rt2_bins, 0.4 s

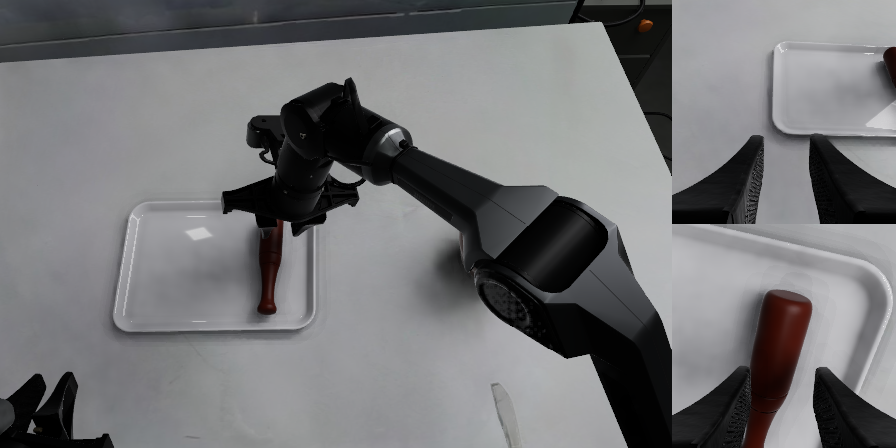R 386 41 62, 2 26 -96, 7 -96 -26, 33. L 188 278 154, 86 -16 -49, -14 -99 7, 24. Camera 17 23 745, 47 -7 -88, -14 -99 0

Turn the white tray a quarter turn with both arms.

0 136 122 129 125 116 160 170 138 122 124 87 160 156 195
